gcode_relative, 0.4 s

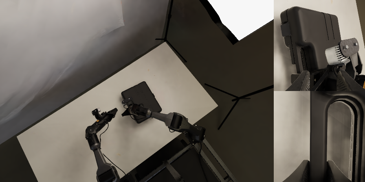R 414 -25 62, 20 8 -98, -12 -99 -10, 13. L 456 72 209, 23 -81 -55, -23 -59 77, 24. Camera 245 38 1342, 20 -14 -97, -58 -81 0

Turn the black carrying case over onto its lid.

T1 G91 G1 X-26.4 Y-3.3 Z77.1 A18.6 B-9.1 C5.1 S0.0
T2 G91 G1 X-33.0 Y-12.9 Z38.8 A-6.7 B-3.5 C-0.4 S33.9
